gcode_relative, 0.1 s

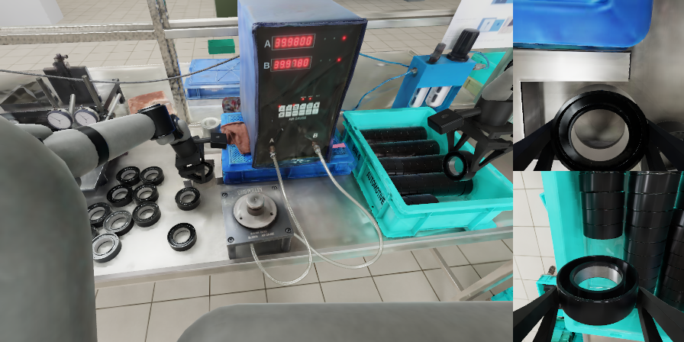R 468 -390 196, -14 -1 -99, 99 8 -14, 63. L 585 219 40, 6 -25 -97, -99 -15 -2, 67. Base. Camera 66 62 564, 70 -1 -71, -1 -100 0

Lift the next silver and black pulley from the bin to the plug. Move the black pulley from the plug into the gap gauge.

T1 G91 G1 X2.8 Y4.0 Z0.5 A0.2 B-0.9 C0.6 S52.5
T2 G91 G1 X3.1 Y0.8 Z-5.9 A0.0 B0.2 C0.0 S56.1
